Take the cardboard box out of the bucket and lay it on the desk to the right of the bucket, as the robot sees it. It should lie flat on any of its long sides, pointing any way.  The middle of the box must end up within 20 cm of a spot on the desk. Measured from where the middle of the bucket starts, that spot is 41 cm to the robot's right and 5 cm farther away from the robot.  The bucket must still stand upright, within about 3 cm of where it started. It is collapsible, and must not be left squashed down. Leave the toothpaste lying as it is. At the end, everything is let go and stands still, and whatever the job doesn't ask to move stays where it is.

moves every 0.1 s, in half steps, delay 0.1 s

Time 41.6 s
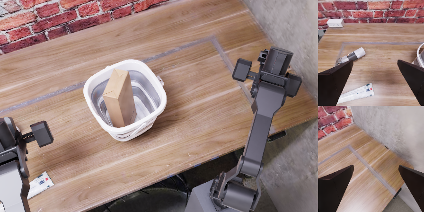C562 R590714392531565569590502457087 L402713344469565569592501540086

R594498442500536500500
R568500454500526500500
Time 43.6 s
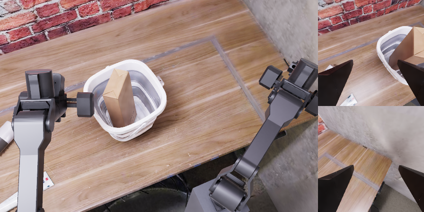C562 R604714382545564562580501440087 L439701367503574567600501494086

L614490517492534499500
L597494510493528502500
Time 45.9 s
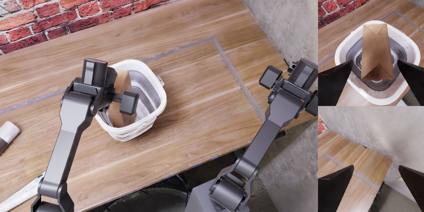C562 R604714382545564562580501440087 L468713376519578559595500469086

L502510505
L502510505
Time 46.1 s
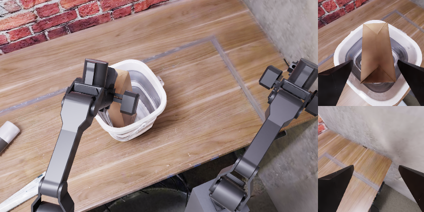C562 R604714382545564562580501440087 L468715377519578559595500469086

L500510504
L502508505
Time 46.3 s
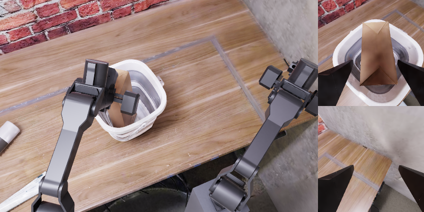C562 R604714382545564562580501440087 L468716377519578559595500469086

L503508503
L501508503
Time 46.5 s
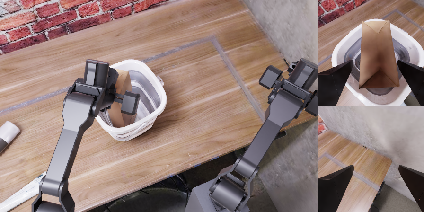C562 R604714382545564562580501440087 L468717378519578559595500469086

L501508503500498500500
L500508504
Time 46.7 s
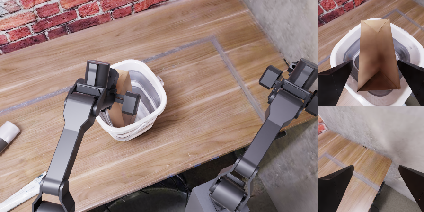C562 R604714382545564562580501440087 L468718378519578559595500470086

L500508504
L500508504
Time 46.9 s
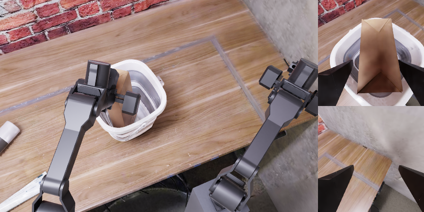C562 R604714382545564562580501440087 L468718378519578560596500470086

L503508503
L501508503
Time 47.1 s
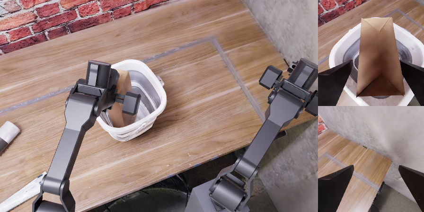C562 R604714382545564562580501440087 L468719379519578560596500470086

L501508503
L501504503500500500460
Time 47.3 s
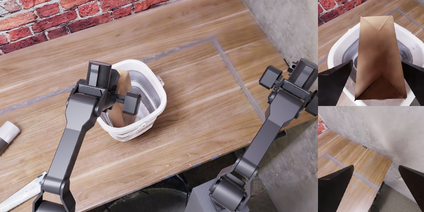C562 R604714382545564562580501440087 L469720379519578560596500470086

L500500500500500500460
L500502500500500500460
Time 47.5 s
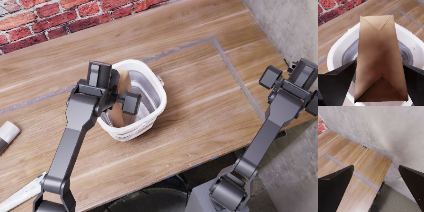C562 R604714382545564562580501440087 L469720379519578560596500470060

L500500500500498500476
L500500500500498500482
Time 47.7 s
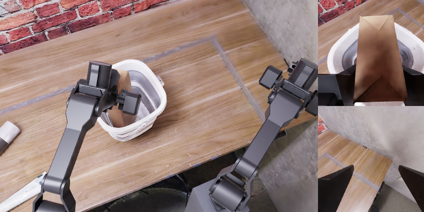C562 R604714382545564562580501440087 L469720379518578560596500471043

L499498502500500500483
L500500500500500500483
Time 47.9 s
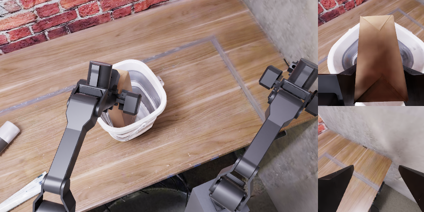C562 R604714382545564562580501440087 L469720379518578560596500471042

L500500500500500500483
hold
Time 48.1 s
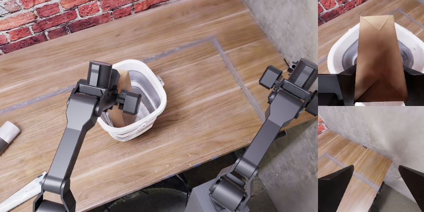C562 R604714382545564562580501440087 L469720379518578560596500471042

hold
hold
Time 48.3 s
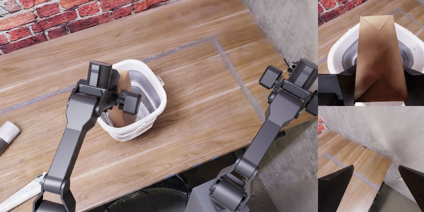C562 R604714382545564562580501440087 L469720379518578560596500471042

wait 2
L504498500501502503490
L512488496504508506490
L523474492509518514490
L532458485515526521490
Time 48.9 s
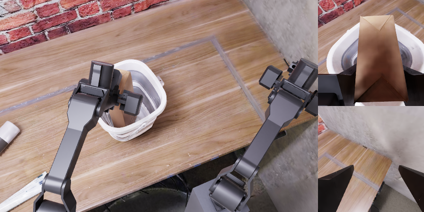C562 R604714382545564562580501440087 L470719379518578560594503467042

L541444477521534528490
L548436471524538531490
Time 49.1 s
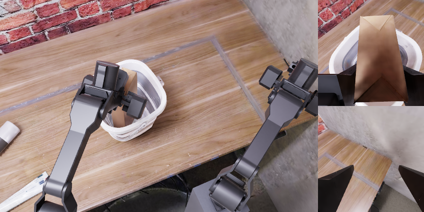C562 R604714382545564562580501440087 L474714377519576563590512458042

L551430464527542536490
L552422456530546540490
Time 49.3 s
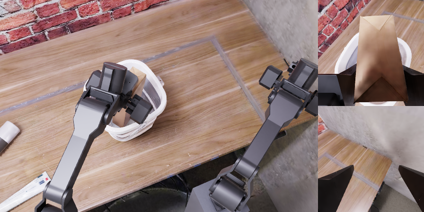C562 R604714382545564562580501440087 L479708374520572566581526447042

L551420451531546542490
L551418447533546541490
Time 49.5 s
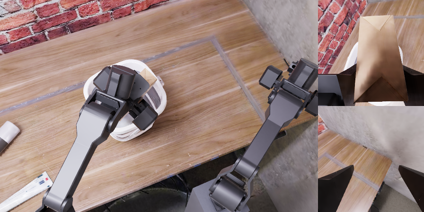C562 R604714382545564562580501440087 L486698368522567571562546437042

L546418443533544541490
L539420440533542541490
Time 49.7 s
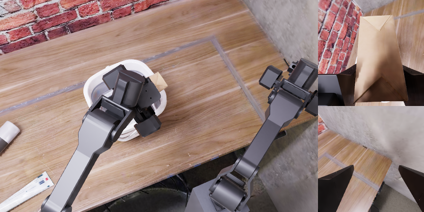C562 R604714382545564562580501440087 L490692364524563574549558435042

L530424439534538539490
L526430439533534537490
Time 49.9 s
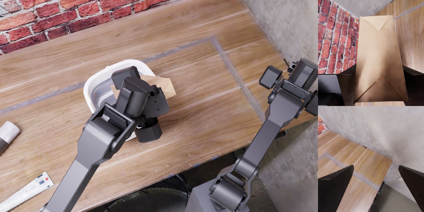C562 R604714382545564562580501440087 L494684358527558577530571436042

L519436445528530533490
L515446452526524527490
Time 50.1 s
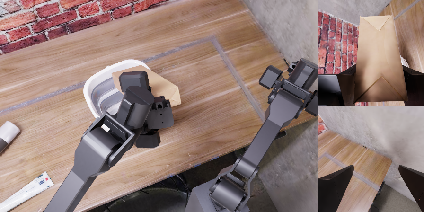C562 R604714382545564562580501440087 L497676351530552580509582444042

L509456461522518521490
L505468470515514517490
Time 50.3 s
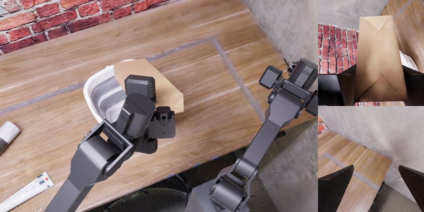C562 R604714382545564562580501440087 L498672347532549581501586448042

L502480484509508510490
L498490493505504504490
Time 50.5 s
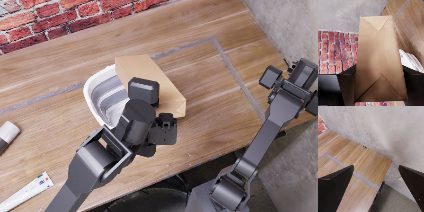C562 R604714382545564562580501440087 L499669344533546582493588453042

hold
hold
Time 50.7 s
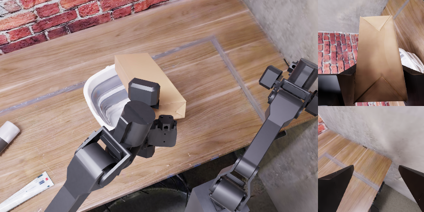C562 R604714382545564562580501440087 L499669344533546582493588454042

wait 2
L504500501
L513506510502504507490
L526516521503506514490
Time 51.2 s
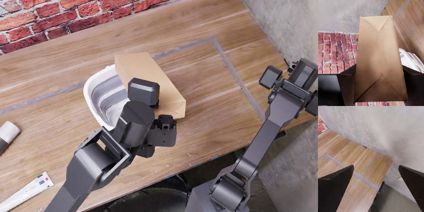C562 R604714382545564562580501440087 L499669345534546582493588454042

L539528532505510521490
L549536541507514526490
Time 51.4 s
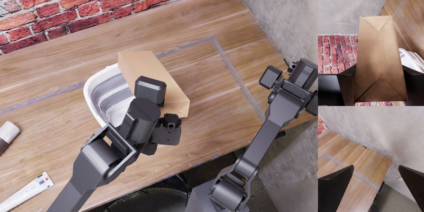C562 R604714382545564562580501440087 L503672348533547582484588456042

L559546547509518532490
L568556552511522537490
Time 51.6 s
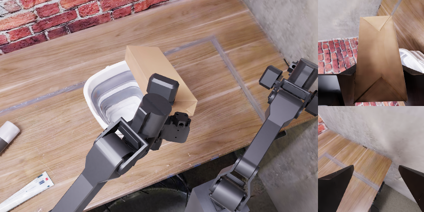C562 R604714382545564562580501440087 L508676352533548581472587460042

L575568555512524541490
L579578557512526546490
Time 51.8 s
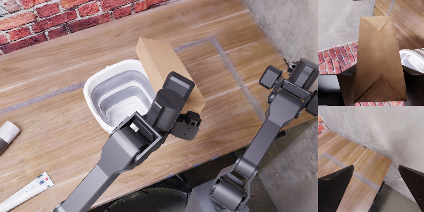C562 R604714382545564562580501440087 L514681357533549581461585465042

L581588557513526548490
L581596557513528548490
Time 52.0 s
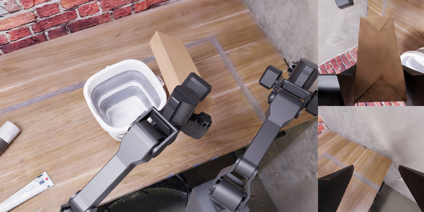C562 R604714382545564562580501440087 L522690362533551579445579473042

L579604555513530548490
L576610551513532548490
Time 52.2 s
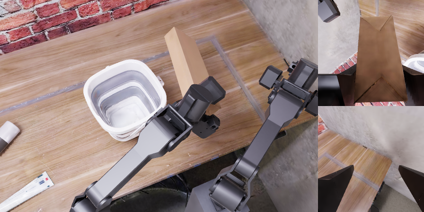C562 R604714382545564562580501440087 L530700368532553578430569482042

L572614546515532549490
L566618539516530547490
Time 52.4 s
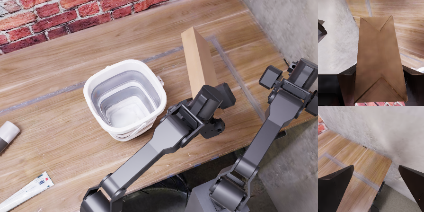C562 R604714382545564562580501440087 L537711373533555577418557494042

L562620535514530546490
L555616530513530544490
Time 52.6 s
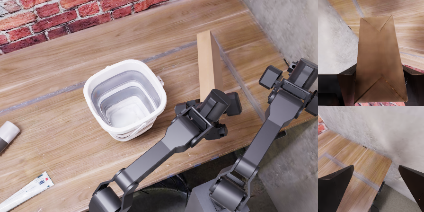C562 R604714382545564562580501440087 L545727377532557576408539510042

L547610523512528541490
L540602518511526537490
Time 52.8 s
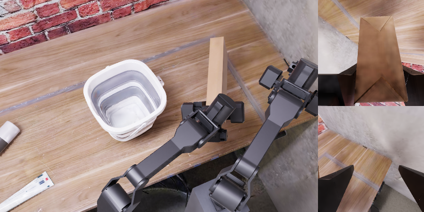C562 R604714382545564562580501440087 L550738380532558575405525521042

L531594514508524533490
L526582510509520527490
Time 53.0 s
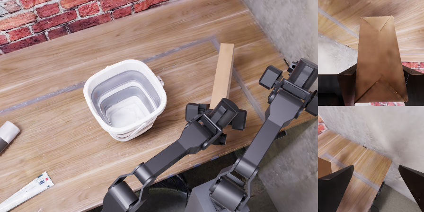C562 R604714382545564562580501440087 L552746381532559574405516528042

L519564505506516522490
L514548503504512517490
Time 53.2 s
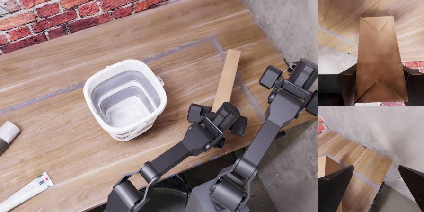C562 R604714382545564562580501440087 L555755382531560573407505536042

L508528501503508510490
L504510501
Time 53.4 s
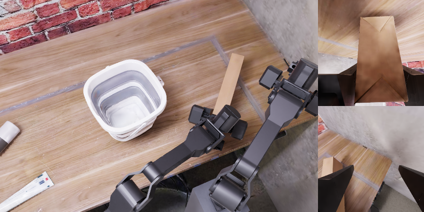C562 R604714382545564562580501440087 L556758382531561573408501539042

hold
hold
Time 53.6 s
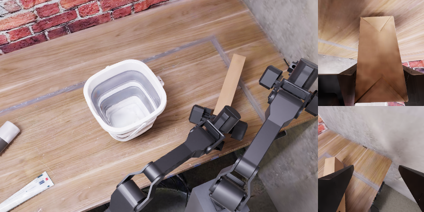C562 R604714382545564562580501440087 L556758382532561573408501539042

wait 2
L500504500
L500510500
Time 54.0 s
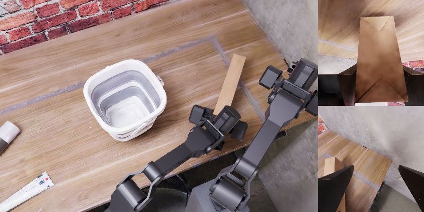C562 R604714382545564562580501440087 L556759382532561573408501539042

L500514500
L500512500
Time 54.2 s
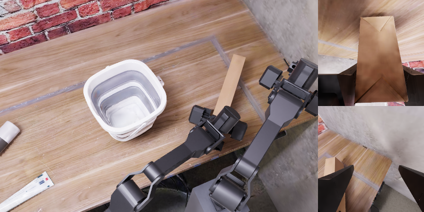C562 R604714382545564562580501440087 L556759382532561573408501539042

L500510500
L500510500
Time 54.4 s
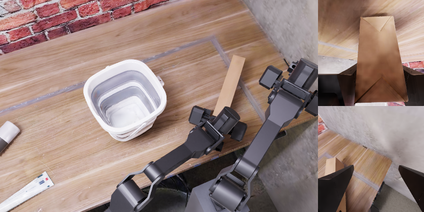C562 R604714382545564562580501440087 L556761382532561573408501539042

L500512500
L500512500
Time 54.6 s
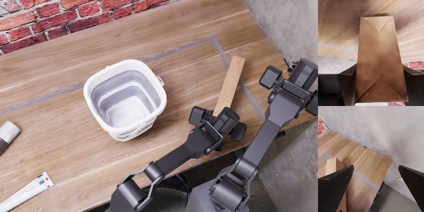C562 R604714382545564562580501440087 L556762382532561573408501539042

L500508500
L499508497
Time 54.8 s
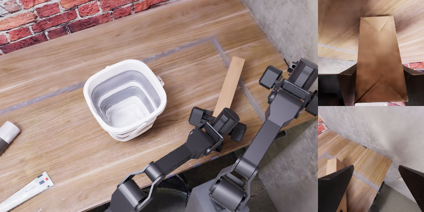C562 R604714382545564562580501440087 L556762382532561573408501539042

L500508500
L500510500
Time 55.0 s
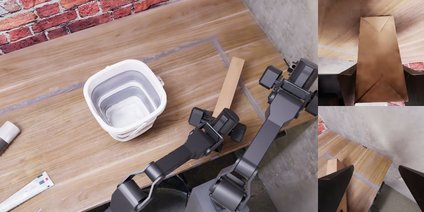C562 R604714382545564562580501440087 L556763382532561573408501539042

L500508500
L500508500
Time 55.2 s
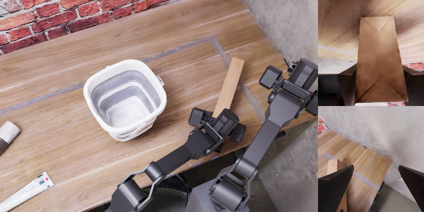C562 R604714382545564562580501440086 L556764382532561573408501539042

L500510500
L500508500497500501539
